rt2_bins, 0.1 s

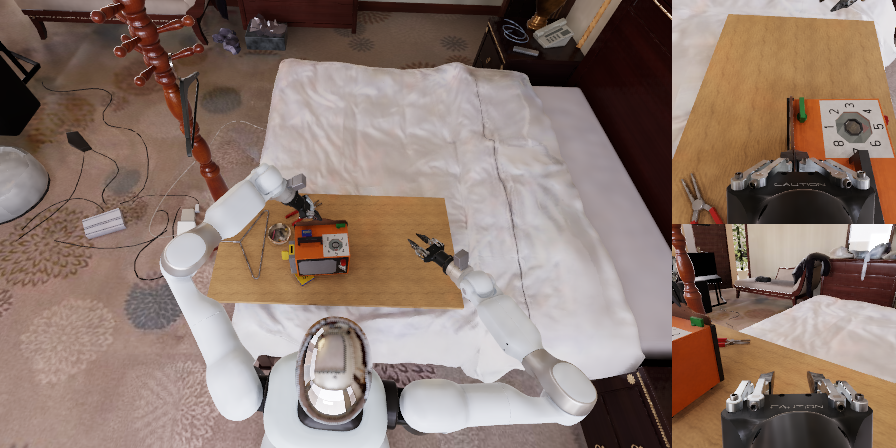R 584 -259 296, 74 58 -34, 62 -78 0, 41. L 618 94 320, 9 -55 -83, -99 -16 0, 4. Camera -92 1 1411, 54 3 -84, 8 -100 2

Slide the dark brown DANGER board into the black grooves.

0 128 128 128 128 128 128 153 128 128 125 128 128 128 255
